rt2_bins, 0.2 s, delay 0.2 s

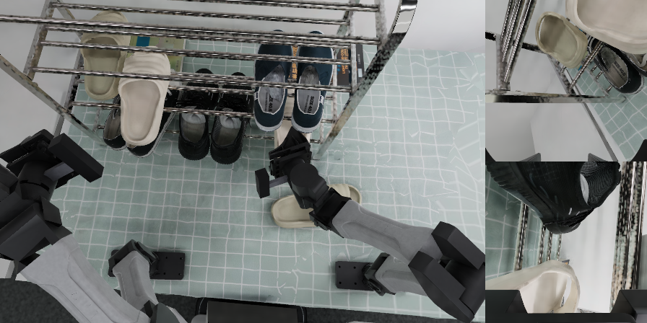R 342 -71 150, 88 36 -30, 28 10 95, 31. L 213 463 313, 84 19 -51, -38 -46 -80, 54. Camera 23 48 915, 30 1 -96, 5 -100 0

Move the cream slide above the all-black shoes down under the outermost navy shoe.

0 99 135 133 132 135 124 219 128 128 128 128 128 128 68
